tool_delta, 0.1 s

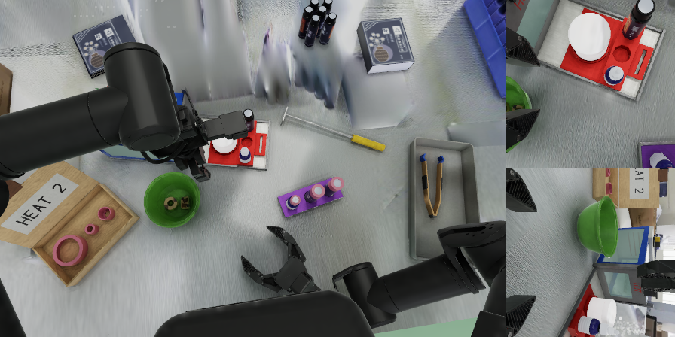R 4 778 26, -71 33 63, 66 0 75, 95. L -124 675 200, 5 100 4, 28 2 -96, 53. Camera 830, 0 96 27, 100 0 0

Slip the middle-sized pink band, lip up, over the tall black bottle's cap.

R500500500500500500501 L476516477502502490499
